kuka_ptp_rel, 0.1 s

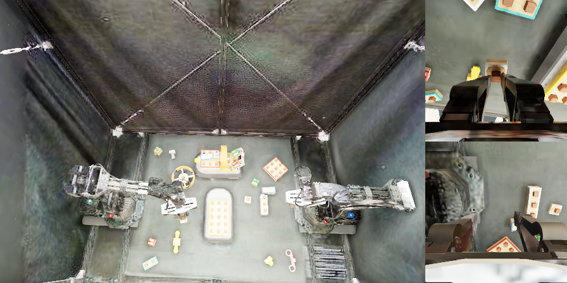R joints -2 -45 45 0 89 89, 1 -334 198, -1 0 -100, 0 100 0, 52. L joints 2 -5 36 -18 56 -93, -52 163 95, -26 -7 -96, 25 -97 0, 13. Camera -219 19 1228, 44 2 -90, 3 -100 0

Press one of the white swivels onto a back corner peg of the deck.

R: GRIP(53.0)
L: PTP_REL {A1 -0.52, A2 2.01, A3 -3.43, A4 0.19, A5 1.47, A6 -0.01}
L: GRIP(0.0)
